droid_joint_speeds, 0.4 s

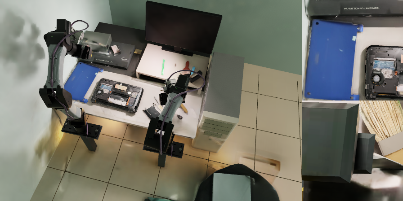R joints -8 60 42 -50 -18 -29, 230 -213 114, 40 25 -88, 42 -90 -6, 71. L joints 13 77 97 -83 6 11, 275 276 306, 47 -1 -88, 1 -100 1, 94. Camera -473 -274 1284, 49 12 -86, 23 -97 0

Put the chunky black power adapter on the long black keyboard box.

[0.00, 0.01, 0.01, -0.01, 0.00, -0.01, 0.68, 0.00, 0.00, 0.00, 0.00, 0.00, 0.00, 0.00]
